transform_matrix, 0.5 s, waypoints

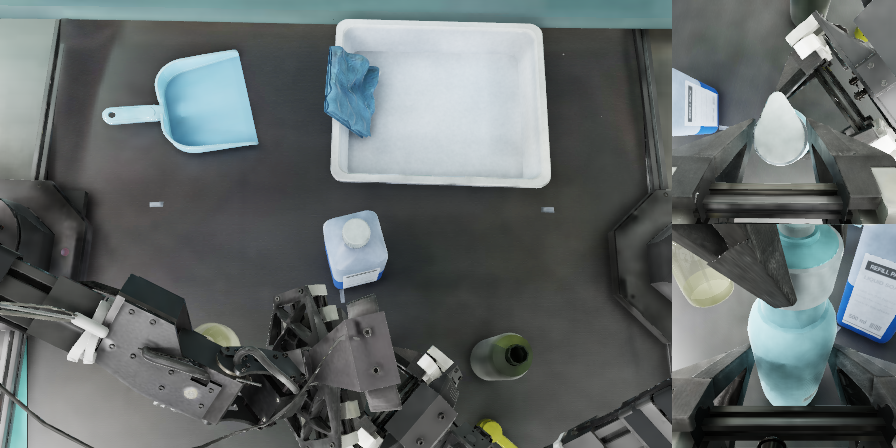R -137 -14 75, 61 68 -41, 75 -67 0, 52. L -132 -13 154, 15 -56 -82, -97 -24 -2, 37. Camera -160 5 803, 26 1 -97, 2 -100 -1
right matrix: 0.273 0.747 0.607 -0.137 0.305 -0.665 0.681 -0.014 0.912 0.000 -0.409 0.075; gripper: 0.052
left matrix: 0.183 -0.971 0.154 -0.132 -0.794 -0.238 -0.559 -0.013 0.579 -0.020 -0.815 0.154; gripper: 0.037

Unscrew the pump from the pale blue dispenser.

right matrix: 0.276 0.745 0.608 -0.136 0.313 -0.668 0.676 -0.016 0.909 0.004 -0.417 0.072; gripper: 0.039
left matrix: 0.177 -0.973 0.147 -0.134 -0.778 -0.230 -0.585 -0.016 0.603 -0.010 -0.798 0.170; gripper: 0.024
